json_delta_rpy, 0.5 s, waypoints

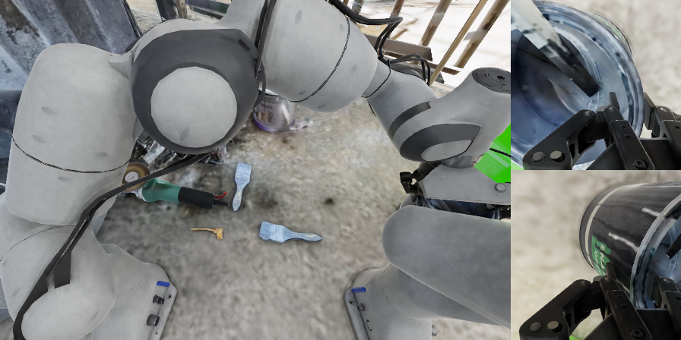R 176 -552 144, 12 31 -94, 33 88 33, 33. L 218 -405 140, -3 -19 -98, 18 97 -19, 27. Camera -97 4 701, 57 2 -82, 3 -100 -1

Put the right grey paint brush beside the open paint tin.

{"right": {"position": {"x": -2.0, "y": -5.6, "z": 6.2}, "rotation": {"roll": -0.5, "pitch": 0.0, "yaw": 0.0}, "grip": 0.46}, "left": {"position": {"x": -5.3, "y": 8.3, "z": -0.3}, "rotation": {"roll": 1.4, "pitch": 0.7, "yaw": -0.1}, "grip": 0.40}}
